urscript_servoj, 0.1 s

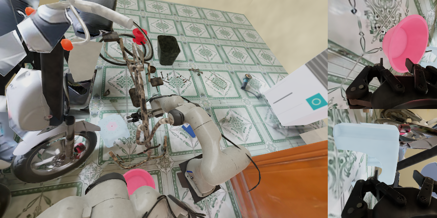R joints 3 91 5 -68 91 100 -71, 568 -70 142, 3 100 -6, -2 6 100, 88. L joints -73 62 -42 -107 65 110 -92, -121 -71 196, 46 23 -86, 77 38 51, 61. Camera 80 1 1229, 39 -34 -86, -38 -91 18
servoj([0.0499, 1.5825, 0.0906, -1.1901, 1.5913, 1.7476, -1.2478]) # right
rq_move(0) # right
servoj([-1.2690, 1.0750, -0.7257, -1.8629, 1.1387, 1.9284, -1.6040]) # left
rq_move(79) # left

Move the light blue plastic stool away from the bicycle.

servoj([0.1008, 1.6432, 0.1155, -1.0931, 1.6223, 1.8137, -1.2001]) # right
rq_move(1) # right
